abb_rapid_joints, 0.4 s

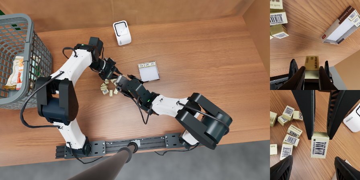R joints 46 96 35 25 13 -22, 321 18 87, 74 41 -54, 66 -60 45, 57. L joints -13 116 86 -59 41 -53, 343 50 114, -15 -65 -75, 66 -63 42, 19. Camera 20 -10 824, 32 -2 -95, -9 -100 -1
T_ROB_R: MoveAbsJ [45.7,95.9,34.5,25.2,13.2,-22.4], vmax, fine, tool0;
T_ROB_R: g_MoveTo 56.6;
T_ROB_L: MoveAbsJ [-13.2,115.7,86.0,-59.5,41.1,-53.4], vmax, fine, tool0;
T_ROB_L: g_MoveTo 19.1;

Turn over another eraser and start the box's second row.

T_ROB_R: MoveAbsJ [45.5,96.4,36.6,25.3,12.7,-21.5], vmax, fine, tool0;
T_ROB_R: g_MoveTo 57.6;
T_ROB_L: g_MoveTo 12.7;
